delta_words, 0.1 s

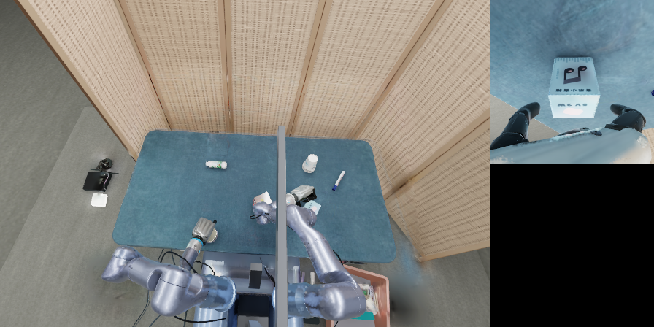R 320 1103 415, 42 87 -26, 54 -1 84, 90, tips -2 79 136, -9 154 141, -21 78 98, -34 85 78, -49 82 68. L -161 1180 285, 0 100 1, 38 0 92, 96, tips -11 70 140, -2 153 141, 12 80 93, 28 85 80, 45 83 72. Camera 1208, 1 87 50, 100 -2 0

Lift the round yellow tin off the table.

R right 0 open 7t500501499 L right 1 down 4 near 1 tipaway 0 close 41t500509495i501488502
